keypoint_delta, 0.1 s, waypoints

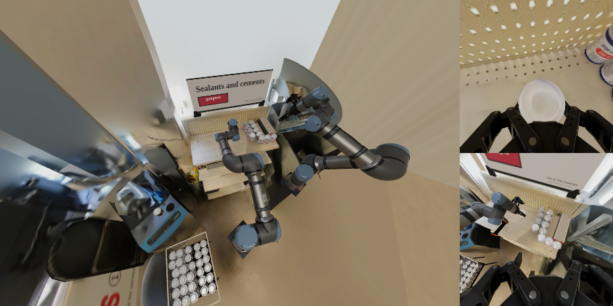R 408 646 798, -31 87 38, 77 0 63, 87. L 22 1055 1003, -2 93 37, 100 0 7, 84. Camera 1072, 0 81 58, 100 0 0

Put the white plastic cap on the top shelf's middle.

R499500500 L499499500505499501496499500
